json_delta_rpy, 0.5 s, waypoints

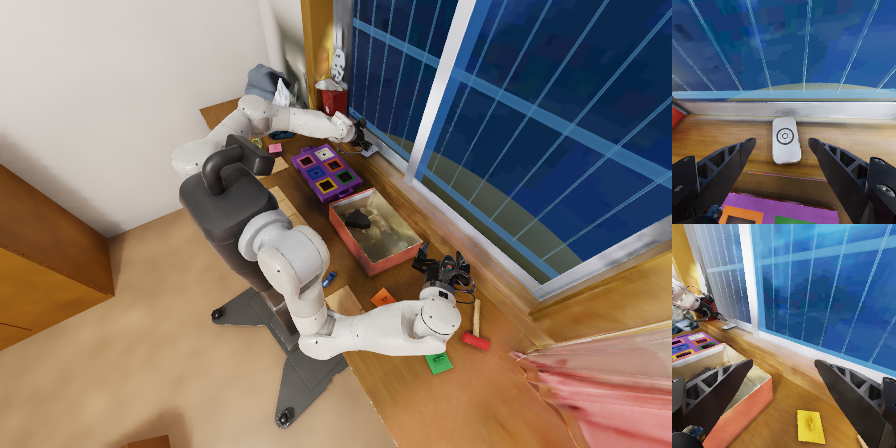R 355 -408 277, 90 36 -26, 38 -93 2, 82. L 697 166 173, 74 -3 -67, -13 -99 -9, 70. Camera -110 -435 913, 41 40 -82, 70 -71 0

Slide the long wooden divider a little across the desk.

{"left": {"position": {"x": -21.0, "y": -12.8, "z": 21.8}, "rotation": {"roll": 19.5, "pitch": -7.1, "yaw": -25.6}, "grip": 0.87}}
